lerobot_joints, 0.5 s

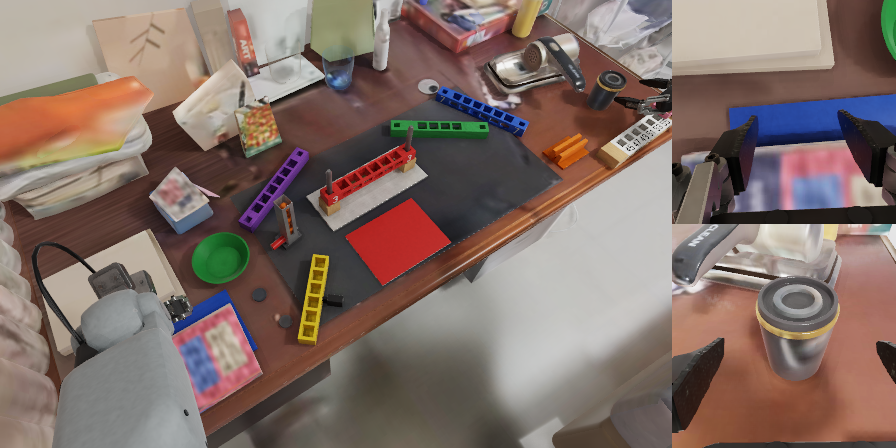R joints -148 -21 80 39 105 5 -44, 659 -680 77, 89 16 -42, 18 -98 1, 100. L joints 102 53 -29 -82 -145 29 2, 602 473 62, 41 4 -91, 10 -100 0, 54. Camera 231 308 814, 47 -22 -86, -44 -90 -1
{"right_j1.pos": -148.4, "right_j2.pos": -20.6, "right_j3.pos": 79.5, "right_j4.pos": 39.1, "right_j5.pos": 104.7, "right_j6.pos": 5.5, "right_j7.pos": -43.5, "right_grip.pos": 99, "left_j1.pos": 102.3, "left_j2.pos": 52.8, "left_j3.pos": -29.1, "left_j4.pos": -81.8, "left_j5.pos": -145.4, "left_j6.pos": 28.7, "left_j7.pos": 2.4, "left_grip.pos": 54}

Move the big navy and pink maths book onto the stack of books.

{"right_j1.pos": -148.4, "right_j2.pos": -20.6, "right_j3.pos": 79.5, "right_j4.pos": 39.1, "right_j5.pos": 104.7, "right_j6.pos": 5.5, "right_j7.pos": -43.5, "right_grip.pos": 100, "left_j1.pos": 105.4, "left_j2.pos": 52.4, "left_j3.pos": -29.5, "left_j4.pos": -81.3, "left_j5.pos": -145.4, "left_j6.pos": 26.3, "left_j7.pos": 2.3, "left_grip.pos": 54}
